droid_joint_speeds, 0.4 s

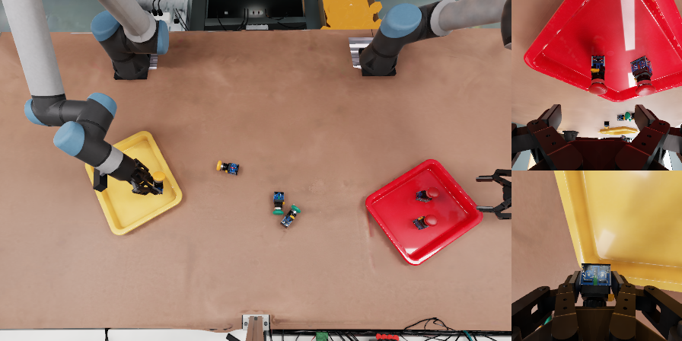R joints -185 -72 116 -145 -63 61, 570 -330 101, 20 44 -88, -86 -35 -37, 36. L joints -163 -49 69 -79 -130 -48, 616 685 149, -19 -72 -66, 97 -25 -1, 85. Camera 812 15 942, -33 -1 -94, 0 100 -1

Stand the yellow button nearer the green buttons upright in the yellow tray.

[-0.31, 0.17, 0.11, 0.03, 0.43, 0.50, 1.00, 0.00, 0.00, 0.00, 0.00, 0.00, 0.00, 0.00]
